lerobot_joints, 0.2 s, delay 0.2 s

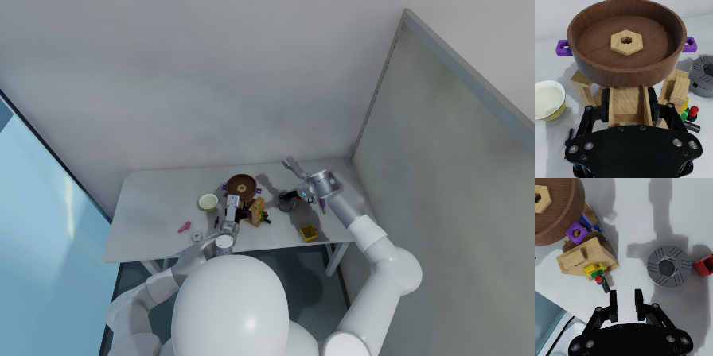R joints 89 40 -83 -70 86 60 11, 606 -150 197, 39 44 -81, 58 -80 -15, 20. L joints -46 26 63 -103 -69 23 59, 580 38 174, 93 -13 -34, -14 -99 0, 38. Camera -57 -51 1142, 63 -3 -78, -3 -100 1
{"right_j1.pos": 88.7, "right_j2.pos": 40.0, "right_j3.pos": -83.5, "right_j4.pos": -69.8, "right_j5.pos": 86.2, "right_j6.pos": 59.9, "right_j7.pos": 11.4, "right_grip.pos": 28, "left_j1.pos": -46.2, "left_j2.pos": 25.6, "left_j3.pos": 62.9, "left_j4.pos": -102.5, "left_j5.pos": -68.9, "left_j6.pos": 23.2, "left_j7.pos": 58.9, "left_grip.pos": 54}

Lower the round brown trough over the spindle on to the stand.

{"right_j1.pos": 88.7, "right_j2.pos": 40.0, "right_j3.pos": -83.5, "right_j4.pos": -69.8, "right_j5.pos": 86.2, "right_j6.pos": 59.9, "right_j7.pos": 11.4, "right_grip.pos": 28, "left_j1.pos": -46.2, "left_j2.pos": 24.8, "left_j3.pos": 63.4, "left_j4.pos": -102.2, "left_j5.pos": -68.6, "left_j6.pos": 23.2, "left_j7.pos": 59.3, "left_grip.pos": 0}
